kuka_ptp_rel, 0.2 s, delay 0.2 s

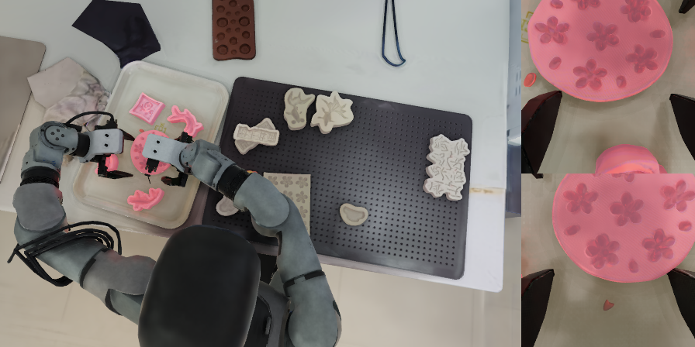R joints -104 11 72 53 56 41 31, 256 207 19, 2 60 -80, 100 -5 -2, 81. L joints -66 89 -84 43 -56 -28 -80, 245 304 24, 12 -56 -82, -98 -22 1, 81. Camera 107 -36 774, 21 4 -98, 21 -98 0

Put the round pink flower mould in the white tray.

R: PTP_REL {A1 -0.73, A2 -5.74, A3 -1.88, A4 -9.44, A5 2.41, A6 4.51, A7 -2.83}
R: GRIP(81.8)
L: PTP_REL {A1 -0.90, A2 0.38, A3 0.49, A4 2.75, A5 -1.00, A6 -0.68, A7 -4.02}
L: GRIP(81.4)
